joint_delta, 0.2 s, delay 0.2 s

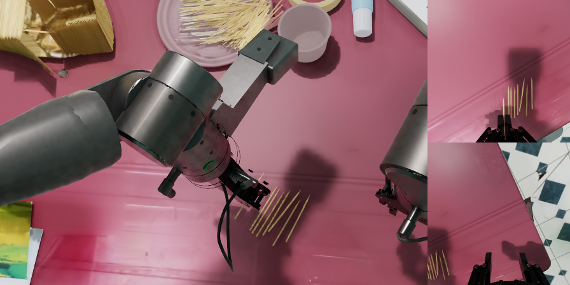R joints 31 53 -68 -89 131 20 -62, 322 -282 64, 0 0 -100, -50 -87 0, 40. L joints -45 -7 84 -46 -100 55 36, 348 -92 38, -7 -17 -98, -50 -85 18, 1. Camera 148 -203 862, 30 17 -94, 6 -98 -17

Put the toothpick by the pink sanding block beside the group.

R499500501500500501501501 L501487510526515495478499
